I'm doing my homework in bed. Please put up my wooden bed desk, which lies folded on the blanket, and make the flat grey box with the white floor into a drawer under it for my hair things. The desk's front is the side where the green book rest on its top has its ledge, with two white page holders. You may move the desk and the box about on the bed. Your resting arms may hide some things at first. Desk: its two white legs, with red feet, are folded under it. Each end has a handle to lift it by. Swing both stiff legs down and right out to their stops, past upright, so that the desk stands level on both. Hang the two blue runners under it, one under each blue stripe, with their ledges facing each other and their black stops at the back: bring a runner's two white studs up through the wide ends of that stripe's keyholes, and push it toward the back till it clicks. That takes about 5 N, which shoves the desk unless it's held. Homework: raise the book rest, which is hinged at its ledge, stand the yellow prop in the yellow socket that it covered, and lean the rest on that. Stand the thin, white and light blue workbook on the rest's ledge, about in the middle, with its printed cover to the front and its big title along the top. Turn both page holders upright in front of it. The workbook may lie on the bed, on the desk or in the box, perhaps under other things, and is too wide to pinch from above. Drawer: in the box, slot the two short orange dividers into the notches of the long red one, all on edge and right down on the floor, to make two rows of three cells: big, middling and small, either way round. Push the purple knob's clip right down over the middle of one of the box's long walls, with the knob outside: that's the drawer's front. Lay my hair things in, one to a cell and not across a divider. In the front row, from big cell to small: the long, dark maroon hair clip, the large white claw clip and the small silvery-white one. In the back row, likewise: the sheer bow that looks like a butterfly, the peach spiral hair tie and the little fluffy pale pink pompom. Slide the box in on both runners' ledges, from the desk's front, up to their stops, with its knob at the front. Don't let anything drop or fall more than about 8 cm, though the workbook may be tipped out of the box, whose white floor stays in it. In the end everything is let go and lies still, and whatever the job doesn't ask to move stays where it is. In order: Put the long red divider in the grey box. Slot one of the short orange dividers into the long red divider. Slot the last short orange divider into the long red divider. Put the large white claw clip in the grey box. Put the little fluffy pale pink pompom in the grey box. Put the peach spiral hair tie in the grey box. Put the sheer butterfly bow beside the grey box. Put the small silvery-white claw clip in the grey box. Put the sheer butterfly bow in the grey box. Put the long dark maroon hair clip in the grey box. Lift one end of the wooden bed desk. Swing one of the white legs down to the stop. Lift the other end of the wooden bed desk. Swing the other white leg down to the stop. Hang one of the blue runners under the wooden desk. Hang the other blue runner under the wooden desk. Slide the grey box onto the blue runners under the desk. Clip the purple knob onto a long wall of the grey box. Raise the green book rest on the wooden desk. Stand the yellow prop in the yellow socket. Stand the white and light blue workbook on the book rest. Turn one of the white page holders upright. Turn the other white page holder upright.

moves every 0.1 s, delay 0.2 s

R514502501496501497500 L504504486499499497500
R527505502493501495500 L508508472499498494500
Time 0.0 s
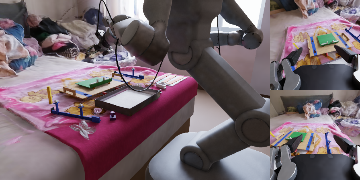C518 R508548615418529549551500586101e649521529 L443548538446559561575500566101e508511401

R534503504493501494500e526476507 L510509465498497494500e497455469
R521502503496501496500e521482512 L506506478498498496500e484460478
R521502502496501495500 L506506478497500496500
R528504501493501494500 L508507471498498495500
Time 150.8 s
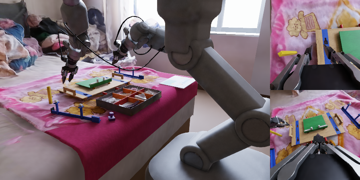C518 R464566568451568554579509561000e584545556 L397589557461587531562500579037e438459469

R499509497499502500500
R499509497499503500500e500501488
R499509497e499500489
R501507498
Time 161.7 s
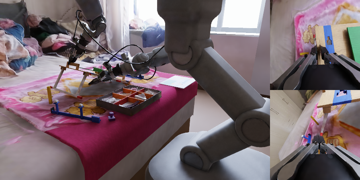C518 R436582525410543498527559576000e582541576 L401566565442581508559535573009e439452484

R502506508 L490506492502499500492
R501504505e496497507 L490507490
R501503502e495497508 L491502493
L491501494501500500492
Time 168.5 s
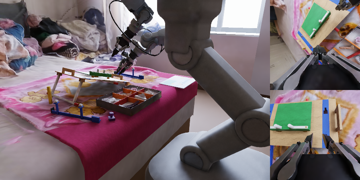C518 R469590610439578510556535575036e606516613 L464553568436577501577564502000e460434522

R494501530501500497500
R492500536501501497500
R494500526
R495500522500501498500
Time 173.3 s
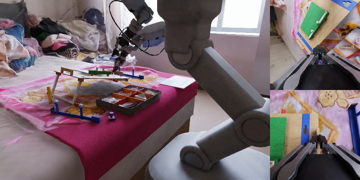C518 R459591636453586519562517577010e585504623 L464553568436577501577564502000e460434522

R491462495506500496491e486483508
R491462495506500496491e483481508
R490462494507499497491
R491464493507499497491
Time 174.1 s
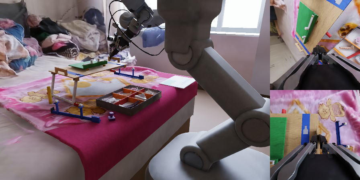C518 R455565631465587534562495578009e571494626 L464553568436577501577564502000e460434522

R488466491507499496492
R489467491507500496492
R493479495504500498492e483478501
R497492501e494483504
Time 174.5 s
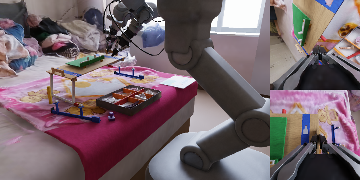C518 R451552626471586542561483577009e562487626 L464553568436577501577564502000e460434522

R501498504
R500498503
R500498503
R500498503
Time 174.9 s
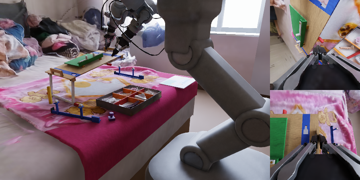C518 R450550626471585543561482577009e559483626 L464553568436577501577564502000e460435522

R500498503
R500499502
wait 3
L495507500
L489514501500501499500
L487518499
L486518498
L493526500501502496500
L499532501503505493500
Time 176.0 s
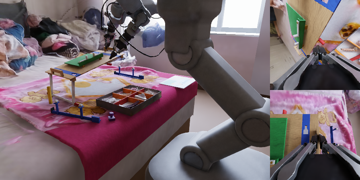C518 R450550626471585543561482577009e559483626 L460559569437578502578563501000e458438520

L503534501504506492500
L507535502504506492500e481531480
L510534504505506492500e482534480
L513534507506506491500
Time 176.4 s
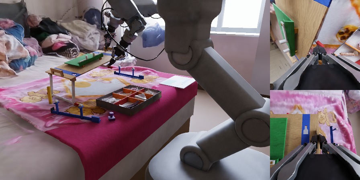C518 R450550626471585543561482577009e559483626 L460571572445583513583556497000e453446516

L514530511506506492500
L514528512506506492500
L515526514506505493500e493527488
L515524515507505493500e494530487
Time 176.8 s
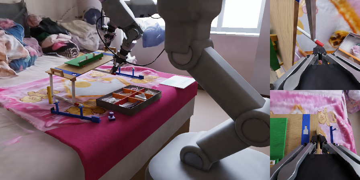C518 R450550626471585543561482577009e559483626 L466583578458586527589546493000e449457511

L520521519508505492500
L519517519508504493500
L520514522508505494500
L521512523508505494500e499529489
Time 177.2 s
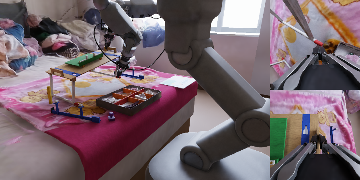C518 R450550626471585543561482577009e559483626 L473591586468586540592538491000e447466507

L522507524508505494500e498531486
L522505523509503493500
L513502514505502496500
L511500511504502497500
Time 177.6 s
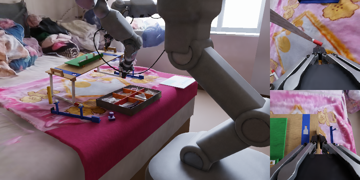C518 R450550626471585543561482577009e559483626 L482594597479582553594532488000e448475505

L514497516506503496500e500516491
L512498513505502497500e500518489
L507498508504500497500
L508497509504501497500
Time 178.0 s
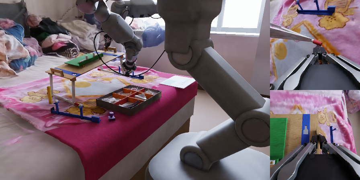C518 R450550626471585543561482577009e559483626 L486594602484579559595529487000e448479504

L507497509503501497500
L504498505e500510493
L504498505502501499500e500512491
L505498505503500498500
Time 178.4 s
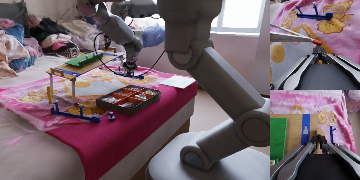C518 R450550626471585543561482577009e559483626 L489592605487577562595527486000e448482502

L505498505503500498500
L505498505
L505498505502501499500
L505497505e500508494
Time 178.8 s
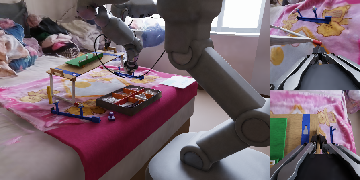C518 R450550626471585543561482577009e559483626 L490592607489576564596526487000e448485500

L505497504e500507494
L504497503
L504497503
L504497503
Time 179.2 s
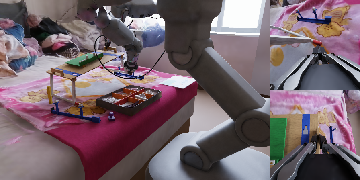C518 R450550627471585544561482577009e559483626 L490592607489575565596526486000e448486499

L504497503
L504498502
L504498502
L504497502
L504497502
L504498502
L504498502
L504498502
L504498502
L499492489498500501500
L494487475495498502500
Re498482504 L493488477495498502500
R503503505e501478506 L495481485498499502500
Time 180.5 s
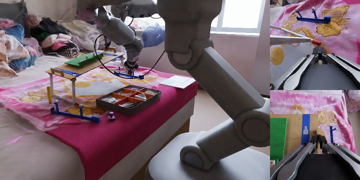C518 R450550626471585543561482577009e559482627 L490589603488577563596526487000e447484497

R504505509500500501492 L498471488e492487486
R505508509 L499465488e491483485
R504506507e504486505 L499477492
R504508507499501502492e505485505 L498491497
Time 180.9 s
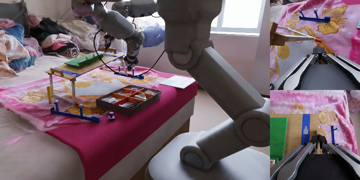C518 R450553626470586541561484578009e560478628 L490579598486578561595527487000e444480493

R505511510498500502492 L496500497
R507515511497501502492 L495502497
R507515511497501502492 L495501497e499491505
R507516510497501502492 L497501498e500489507
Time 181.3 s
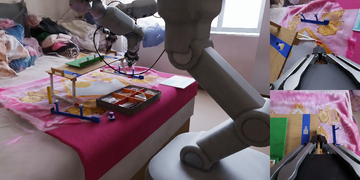C518 R451557628467586538561489578009e563476630 L490577598486578562595527487000e443477492

R507515510498501502492
R505509508
R504509507499501501492
R504509507498501502492
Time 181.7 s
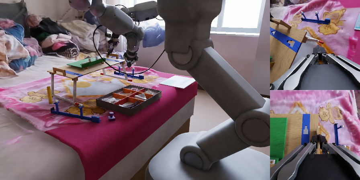C518 R453562630465587535561493579009e567478630 L489577597486578561595528487000e443475493

R505510508
R503506506e503494502
R503505506500501501492e502494502 Le500493505
R503505507499501501492 Le500493505
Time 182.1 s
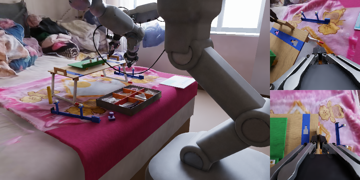C518 R454566631463587533562496579009e569479631 L489577597486578561595528487000e443475493

R503506507
R503507507499501501492
R503506507
R503503506
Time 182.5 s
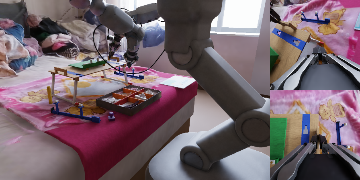C518 R455568631462587531562498579009e570479631 L490577597486578561595528487000e443474494

R502501505
R502501505
R502501505
R502500505
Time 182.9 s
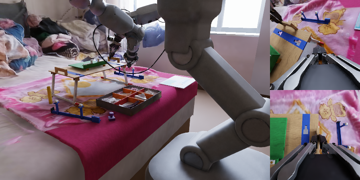C518 R455568632462587531562499579009e571479631 L489577597486578561595528487000e443473494

R502501505
R502501504
R502501504
R502500503
R501500502
